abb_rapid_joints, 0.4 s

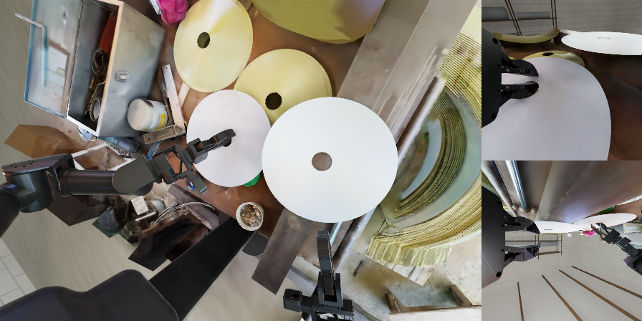R joints 15 -62 55 -87 55 4 -65, 245 -241 156, 76 65 1, -1 0 100, 27. L joints 7 51 -57 -109 -53 32 -6, 311 165 50, 68 -30 -67, -62 27 -74, 16. Camera 468 -117 707, -30 28 -91, 48 -79 -40
T_ROB_R: MoveAbsJ [14.6,-62.0,55.1,-87.1,55.1,3.7,-64.5], vmax, fine, tool0;
T_ROB_R: g_MoveTo 27.4;
T_ROB_L: MoveAbsJ [7.3,50.9,-56.6,-109.4,-53.1,31.9,-6.1], vmax, fine, tool0;
T_ROB_L: g_MoveTo 15.9;

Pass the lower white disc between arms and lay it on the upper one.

T_ROB_R: g_MoveTo 28.1;
T_ROB_L: MoveAbsJ [12.4,64.9,-51.7,-126.8,-49.1,36.5,-10.3], vmax, fine, tool0;
T_ROB_L: g_MoveTo 0.0;
